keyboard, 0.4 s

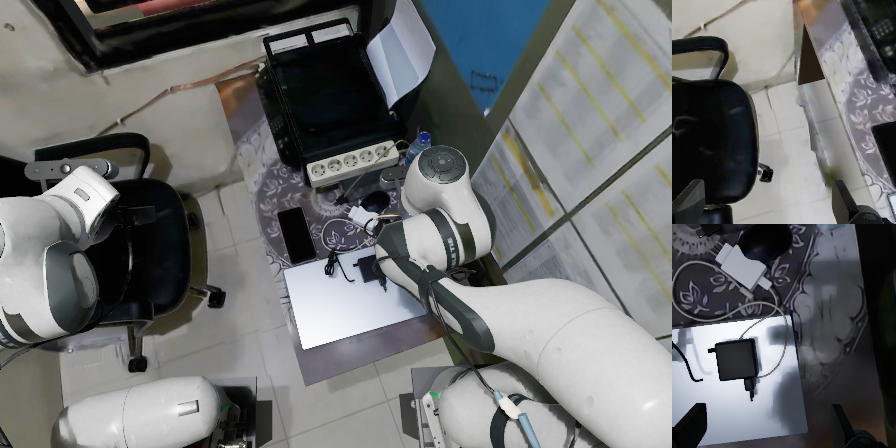R 160 896 337, 2 100 6, 99 -3 14, 89. L -392 735 320, -3 88 48, 100 0 6, 89. Camera 1135, 0 93 38, 100 0 0

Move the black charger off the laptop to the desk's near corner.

R> a17 f44 k7 q2 l1 x4
